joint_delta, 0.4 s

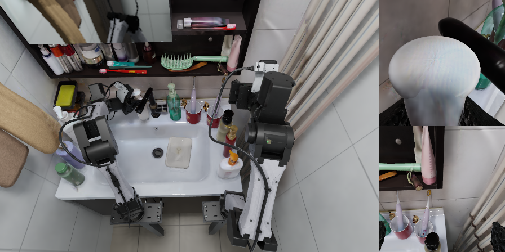R joints -10 64 108 -65 -4 -2, 265 -222 483, 93 -8 -37, -9 -100 0, 94. L joints 19 116 83 -21 63 51, 486 203 160, 55 -75 -37, -81 -59 -1, 39. Camera -160 -32 946, 53 -1 -85, -2 -100 -1

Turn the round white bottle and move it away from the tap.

L517455428587478444490
